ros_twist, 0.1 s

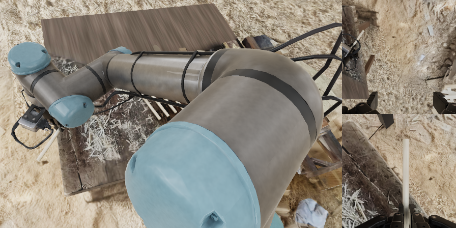R 466 71 40, -1 0 -100, 66 75 -1, 11. L 374 354 440, 49 -2 -87, 0 100 -2, 87. Camera 74 4 763, 40 -34 -85, -37 -91 19

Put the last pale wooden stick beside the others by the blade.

right_twist: {linear: {x: 0.000, y: 0.000, z: 0.000}, angular: {x: 0.00, y: 0.00, z: 0.00}}
right_gripper: {position: 0.000}
left_twist: {linear: {x: 0.000, y: 0.000, z: 0.000}, angular: {x: 0.00, y: 0.00, z: 0.00}}
left_gripper: {position: 0.087}
